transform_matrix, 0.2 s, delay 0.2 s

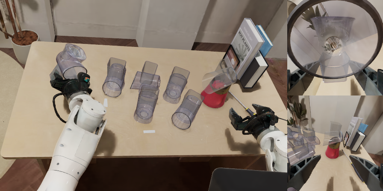R 521 -264 168, 92 12 -37, 20 -96 18, 85. L 612 391 136, 86 47 -21, 30 -79 -53, 70. Camera -27 188 851, 63 -10 -77, 2 -99 14
right matrix: 0.333 0.205 0.920 0.521 0.246 -0.961 0.125 -0.264 0.910 0.185 -0.371 0.168; gripper: 0.085
left matrix: 0.420 0.302 0.856 0.612 -0.393 -0.790 0.471 0.391 0.818 -0.534 -0.213 0.136; gripper: 0.070

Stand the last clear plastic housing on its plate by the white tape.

left matrix: 0.493 -0.142 0.858 0.613 -0.867 -0.169 0.470 0.392 0.078 -0.975 -0.206 0.138; gripper: 0.029
